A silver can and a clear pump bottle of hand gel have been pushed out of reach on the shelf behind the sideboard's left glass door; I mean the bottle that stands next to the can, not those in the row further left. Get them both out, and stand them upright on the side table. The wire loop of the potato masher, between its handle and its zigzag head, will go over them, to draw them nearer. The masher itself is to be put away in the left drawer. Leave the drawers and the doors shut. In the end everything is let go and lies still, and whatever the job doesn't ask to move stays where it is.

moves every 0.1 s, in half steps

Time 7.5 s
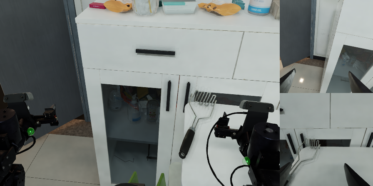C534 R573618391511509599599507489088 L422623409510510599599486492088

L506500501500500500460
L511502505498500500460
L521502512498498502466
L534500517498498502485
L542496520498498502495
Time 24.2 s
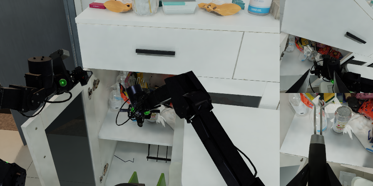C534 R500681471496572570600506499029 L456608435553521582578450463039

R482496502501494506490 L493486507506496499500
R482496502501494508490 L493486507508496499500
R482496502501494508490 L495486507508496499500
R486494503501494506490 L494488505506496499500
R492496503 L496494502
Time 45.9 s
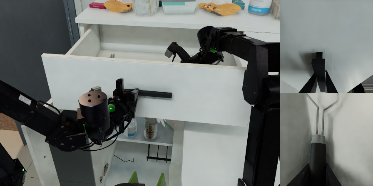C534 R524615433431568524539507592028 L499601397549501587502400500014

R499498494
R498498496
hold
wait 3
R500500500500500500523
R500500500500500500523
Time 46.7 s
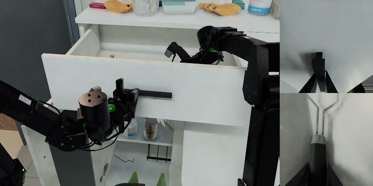C534 R524615432431568523538507592039 L499601397549501587502400500014

R500500500500500500519
hold
R500488500
R502472500498502500500
R506438497494506501500
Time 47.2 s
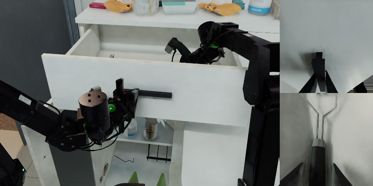C534 R524609433431568525539506592050 L499601397549501587502400500014

R508412495490510503500
R515390486491516509500
R518384478491520513500
R524380463498528520500
R529378453504534524500
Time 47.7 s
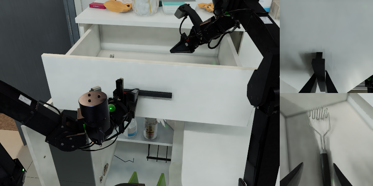C534 R528580428429560536551510585050 L499601397549501587502400500014

R537400446510540519500
R543426445511544511500
R544454457506542503500
R541466468506538501500
R532486483502530500500
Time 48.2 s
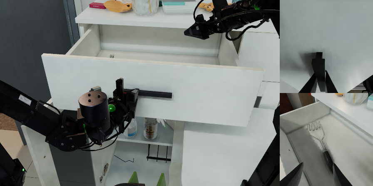C534 R535563414438551560572508569050 L499601397549501587502400500014

R525494493502522498500
R515502505500514498500
R509506509498508498500
R507506511
R507506509
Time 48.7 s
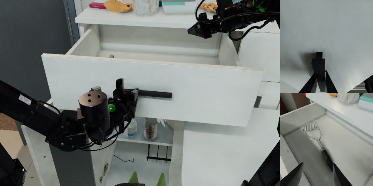C534 R537562413441550563576508564050 L499601397549501587502400500014

R507508509
R507508509
R507506509
R505504506
hold
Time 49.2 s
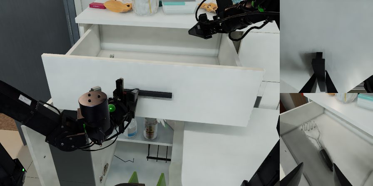C534 R538563414443551564577508563050 L499601398549501587502400500014

hold
hold
hold
R511502493502506500538 L501500514
R521504486502512498538 L503500528
